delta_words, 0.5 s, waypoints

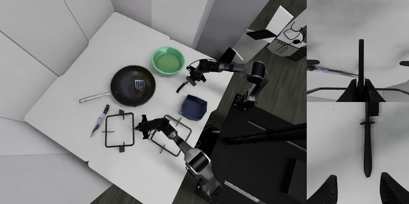R 292 977 496, 4 98 18, -70 -10 71, 41. L -101 963 132, -66 75 -2, 6 2 -100, 4. Camera 1095, 0 95 30, 100 0 0

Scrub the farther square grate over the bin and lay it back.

R right 0 open 1 L right 14 down 65 away 1 ccw 1 tipright 11 close 4
